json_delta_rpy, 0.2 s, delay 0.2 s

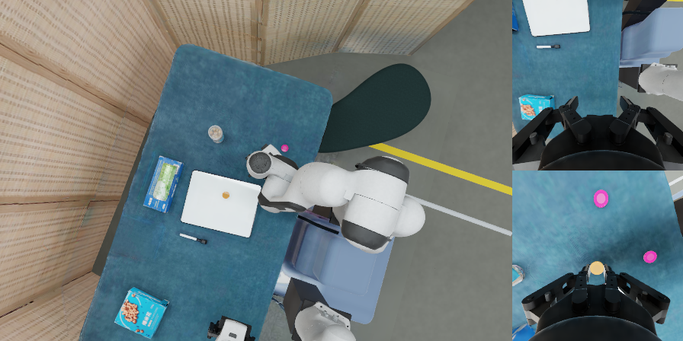R 411 -281 50, 0 0 -100, -89 46 0, 28. L 322 252 300, -3 -1 -100, -100 -1 3, 85. Camera 395 -194 1417, 2 -6 -100, -95 -32 0

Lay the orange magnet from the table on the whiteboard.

{"right": {"position": {"x": 0.0, "y": 0.1, "z": -0.2}, "grip": 0.00}}
